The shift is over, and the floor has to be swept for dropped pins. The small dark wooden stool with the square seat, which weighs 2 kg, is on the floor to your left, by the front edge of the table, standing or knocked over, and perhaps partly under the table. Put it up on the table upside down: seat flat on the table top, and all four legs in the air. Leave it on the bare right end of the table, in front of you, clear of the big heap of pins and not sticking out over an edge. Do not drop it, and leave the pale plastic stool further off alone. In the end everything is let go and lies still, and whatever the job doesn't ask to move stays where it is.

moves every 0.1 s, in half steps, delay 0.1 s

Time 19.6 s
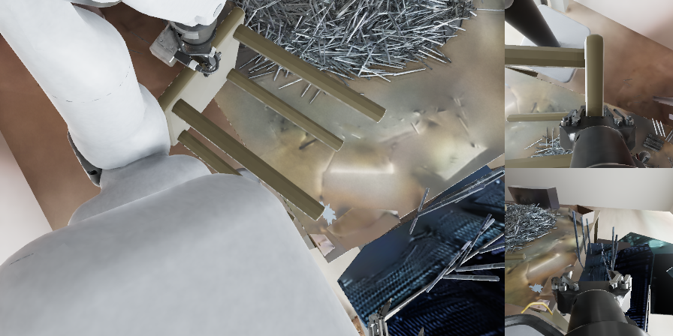C580 R586719212555558560573501432088e462666129 L472701342491600503418491557030e465545300

L503500497
hold
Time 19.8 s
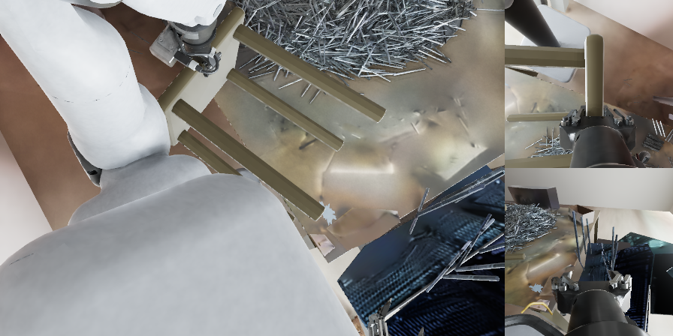C580 R586719212555558560573501432088e462666129 L472701342491600503418491557030e465545300

hold
L507500499e498500501
L518502503502498496490e500500503
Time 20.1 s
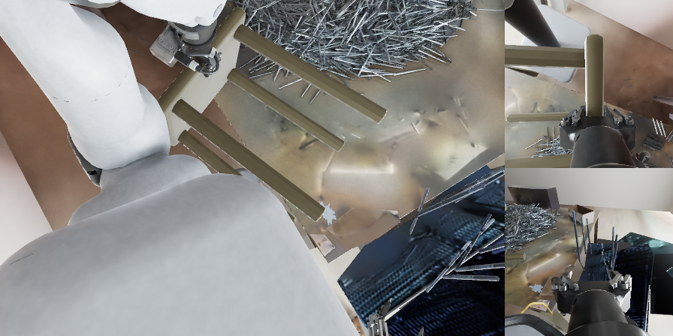C580 R586719212555558560573501432088e462666129 L472701341491600503419491557030e465545300

L535506505505494493490e501502507
L552508509508492491490e500502513
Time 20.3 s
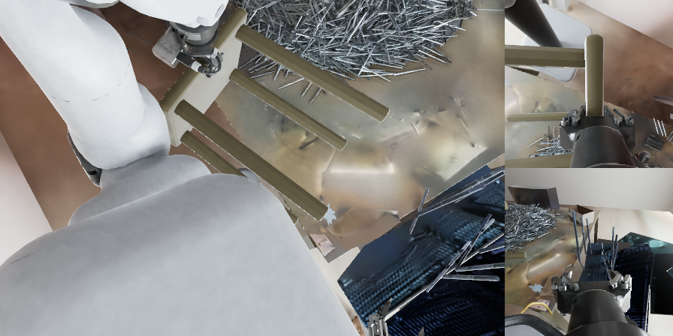C580 R586719212555558560573501432088e462666129 L474701342493600504417492556030e465545300

L562508506507492489490e501504517
L571510501505488488490e501504520
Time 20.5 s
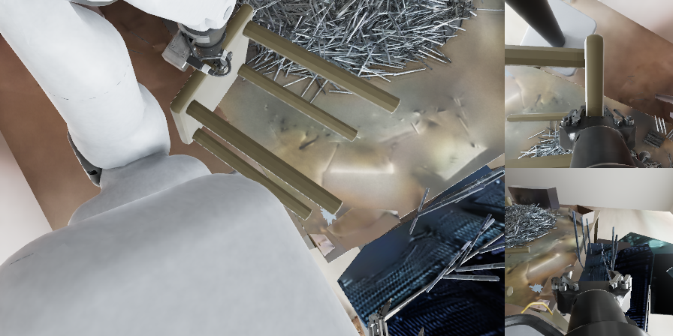C580 R586719212555558560573501432088e462666129 L481702342497600507415493552030e465546302

L578510501507484486490e502506522
L580508497508480488490e502506522
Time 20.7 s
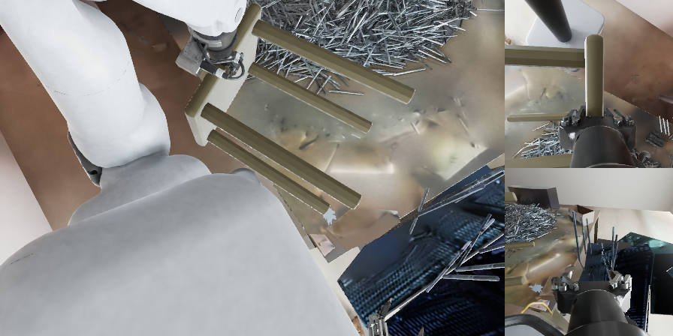C580 R586719212555558560573501432088e462666129 L486703342499600508412495547030e465546303

L577506486507478489490e501506523
L569504477502478490490e499506524
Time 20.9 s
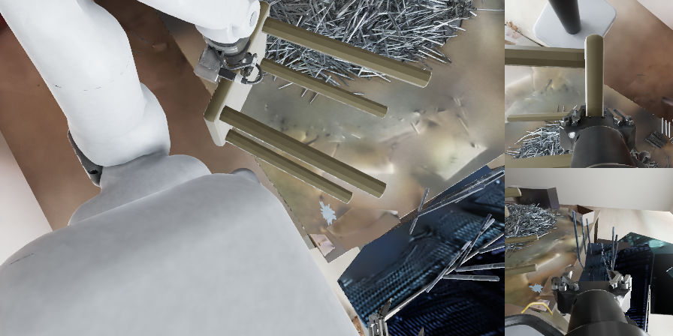C580 R586719212555558560573501432088e462666129 L494703342502599512408498539030e465546305

L563504466499474493490e499506524
L552502460499472496490e500508526
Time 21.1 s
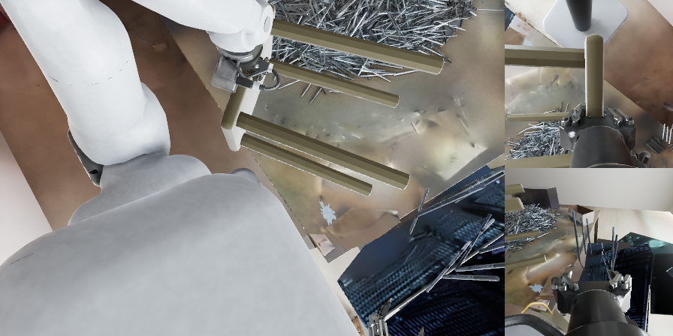C580 R586719212555558560573501432088e462666129 L500704338504599512405500530030e465547307

L542502450496472498490e499508524
L533500439493472501490e499508524
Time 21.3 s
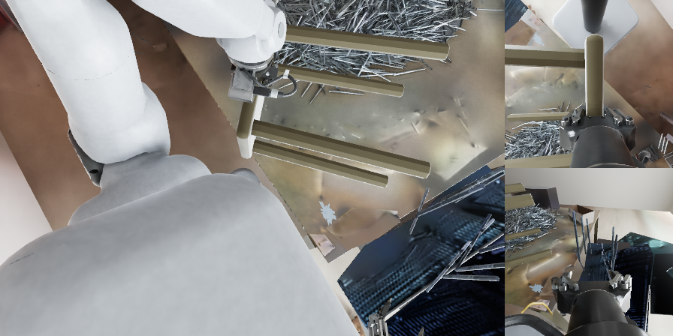C580 R586719212555558560573501432088e462666129 L504704334503599512402500518030e465548310

L524498431490474503490e501508523
L515496430489476506490e499508521
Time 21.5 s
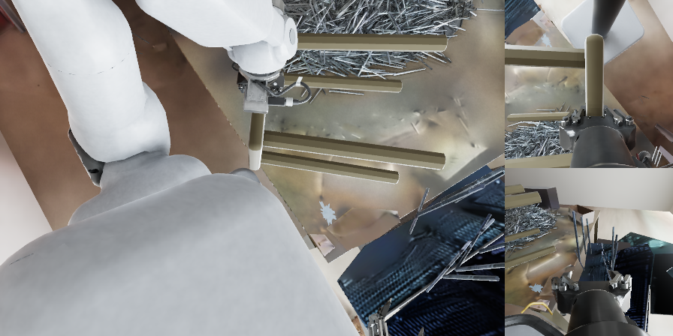C580 R586719212555558560573501432088e462666129 L506704325499600508400499505030e465549312

L511494431488480507490e501508520
L508492437488482507490e500506518
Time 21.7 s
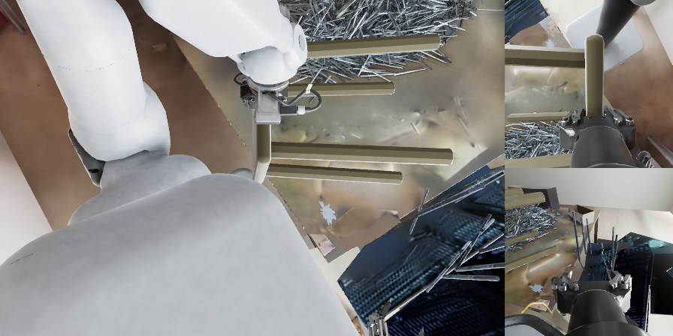C580 R586719212555558560573501432088e462666129 L506704320496600504400496498030e465549314

L506492444489486506490e500506516
L505494459493490504490e499504511
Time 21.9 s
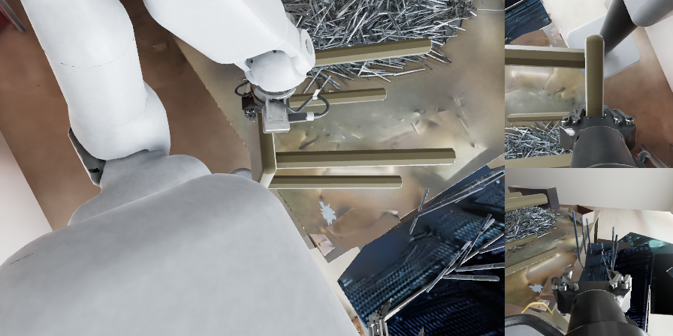C580 R586719212555558560573501432088e462666129 L505703313493600499401493491030e465550315

L504496476496496501490e499502508
L505498491e498502504
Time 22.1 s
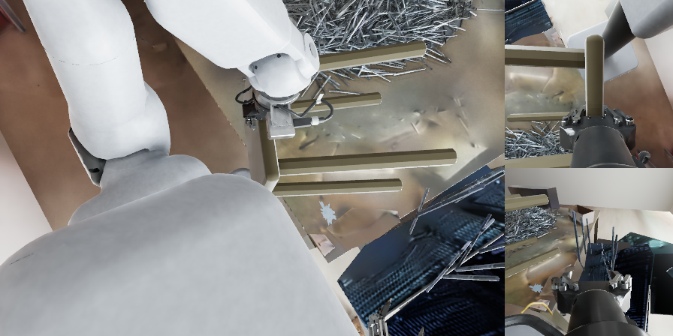C580 R586719212555558560573501432088e462666129 L505703310491600497401491489030e465550316

L504498499
L504498499
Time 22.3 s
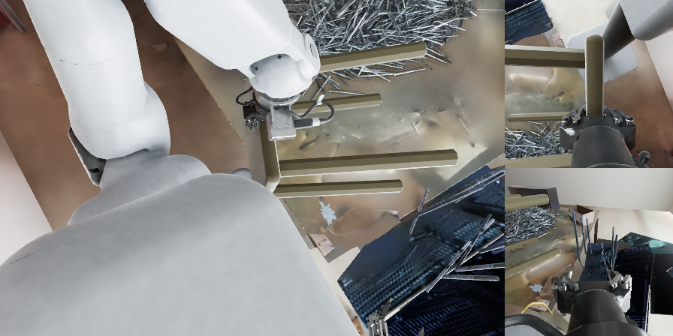C580 R586719212555558560573501432088e462666129 L506703309491600497401491488030e465550316

L504498499
L504500499
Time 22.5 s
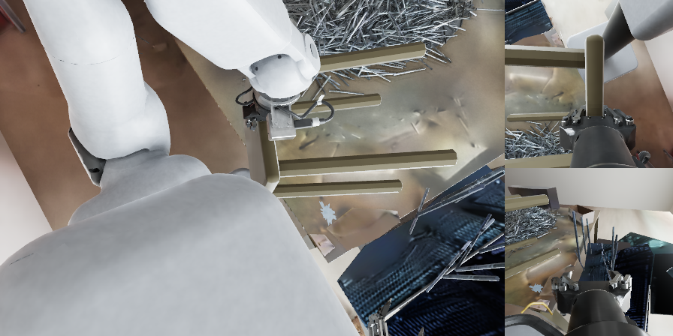C580 R586719212555558560573501432088e462666129 L505703309491600497401491488030e465550316

L504500499
L504500499
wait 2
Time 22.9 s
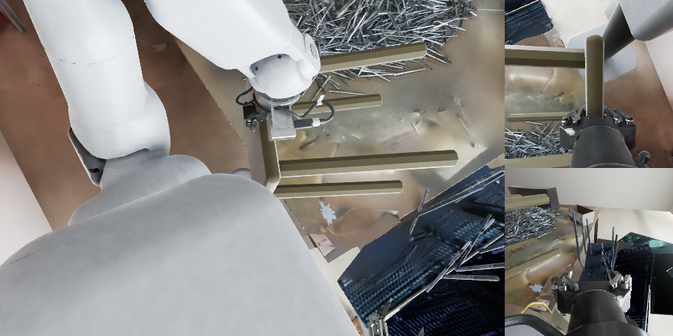C580 R586719212555558560573501432088e462666129 L506703309491600496401491489030e465550316

L509500505e506502501
L527498517504500499490e518504503
L554496531510502500490e535508508
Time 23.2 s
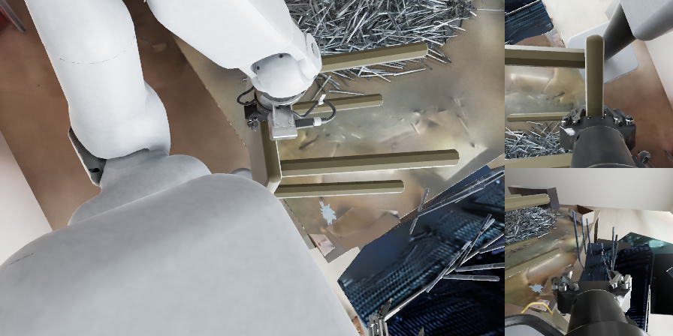C580 R586719212555558560573501432088e462666129 L507703310492600497401491488030e466550317

L584496545513504500490e553516514
L610496552513504497490e566522518
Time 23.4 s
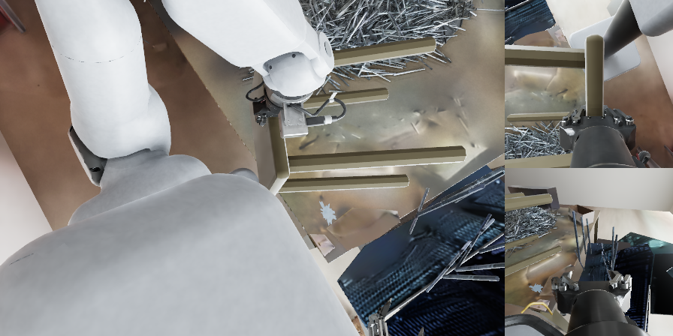C580 R586719212555558560573501432088e462666129 L512702313491600501401491489030e469551318

L634496553513502494490e575530519
L651496549515502493490e582538521
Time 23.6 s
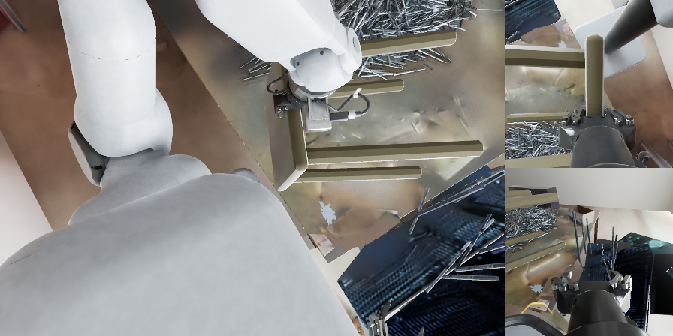C580 R586719212555558560573501432088e462666129 L523702318492600505401492490030e476554320

L663496538515500493490e589548523
L671496523511498491490e590556522
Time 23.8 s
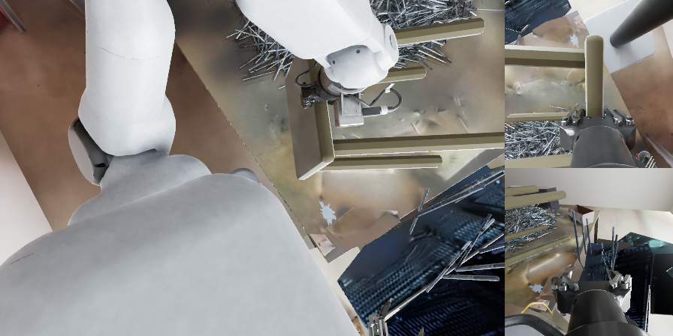C580 R586719212555558560573501432088e462666129 L538702323493599510401494490030e485558322

L675500512507496489490e589562520
L671502500504492489490e586568517
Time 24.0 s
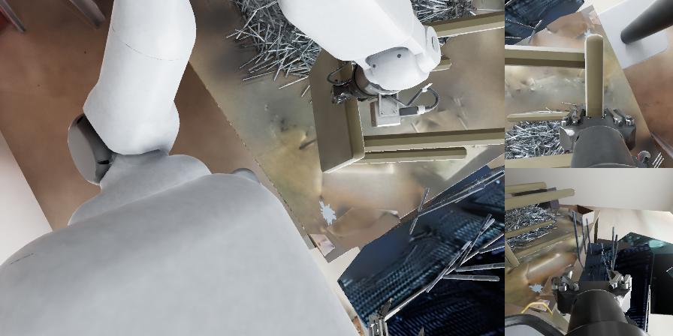C580 R586719212555558560573501432088e462666129 L554702325495599514401497488030e494564324

L660502493503490487490e581572517
L648504485498488488490e573574513
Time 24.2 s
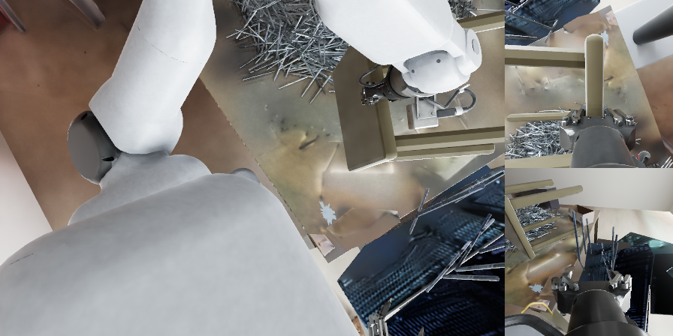C580 R586719212555558560573501432088e462666129 L570703325497599515401500485030e502571326

L631504480497484490490e564574509
L614506482495482491490e556570506
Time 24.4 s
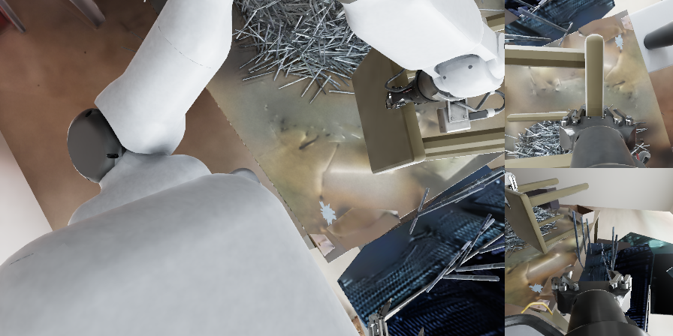C580 R586719212555558560573501432088e462666129 L583704323499599514402502481030e509578327

L594504485494484492490e545562504
L575504488494486492490e534552503
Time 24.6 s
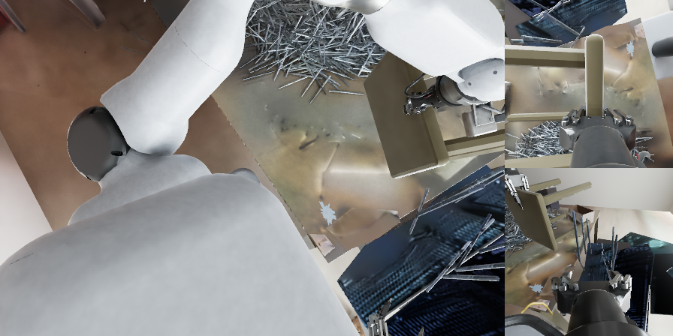C580 R586719212555558560573501432088e462666129 L594706321500599511404503474030e516587328

L556500490495488494490e524538501
L537496495497494497490e514522499
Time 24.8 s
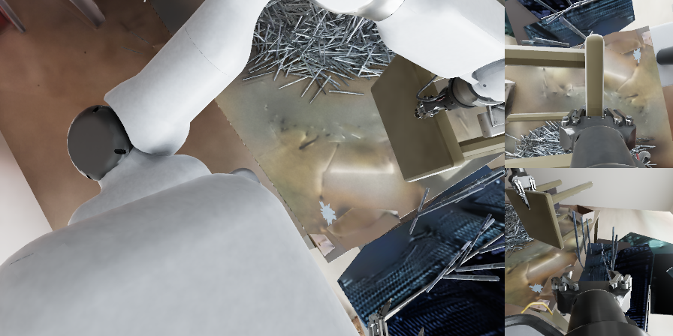C580 R586719212555558560573501432088e462666129 L598707320501600509405504470030e518590328

L521492501e506508498
L514490501
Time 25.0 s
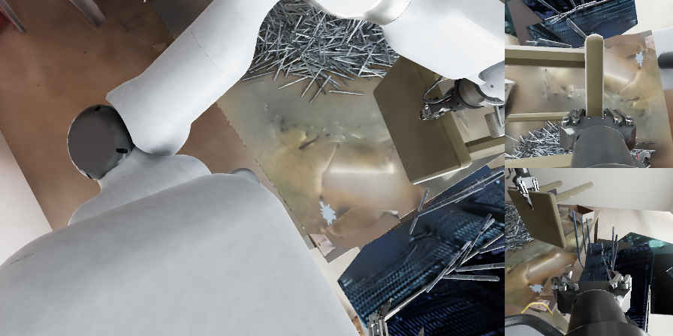C580 R586719212555558560573501432088e462666129 L600708319501600508405503468030e520593328

L511488501
L511488501
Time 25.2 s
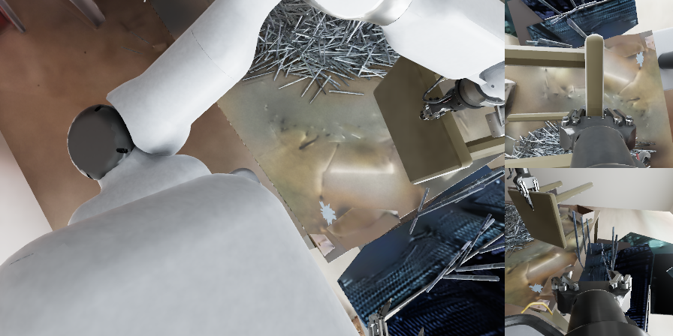C580 R586719212555558560573501432088e462666129 L601708319501600508405503468030e520593328

L511488501
L511488501
L510488502
L507490502
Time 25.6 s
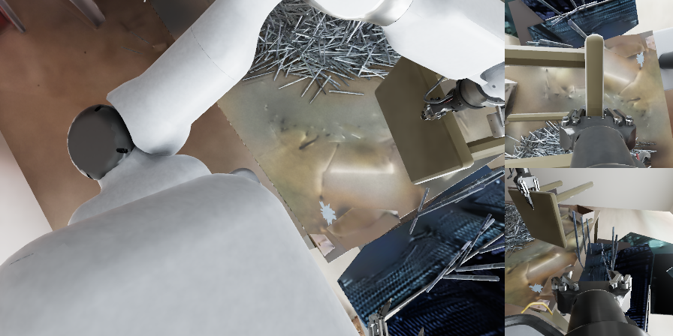C580 R586719212555558560573501432088e462666129 L601708319501600508405504468030e520593328

L504492502
L501496502
